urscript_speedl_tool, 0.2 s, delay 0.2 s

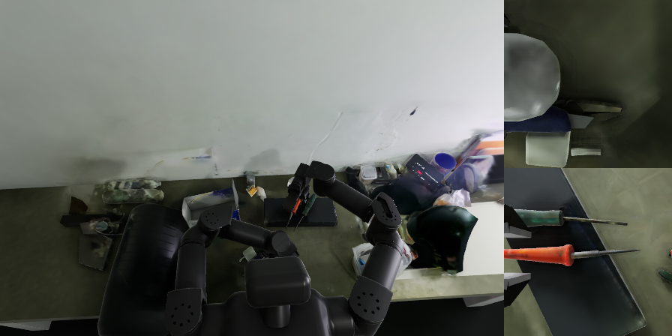R 175 1161 632, 4 100 7, -87 0 49, 37. L 45 1265 379, -25 93 28, -61 -37 70, 91. Camera 1290, -2 82 57, 100 2 0

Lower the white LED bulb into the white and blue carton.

speedl(in_tool([0.000, 0.000, 0.000, 0.00, 0.00, 0.00]), a=5) # right
rq_move(166) # right
speedl(in_tool([-0.001, -0.002, -0.001, 0.00, 0.00, 0.02]), a=5) # left
rq_move(184) # left
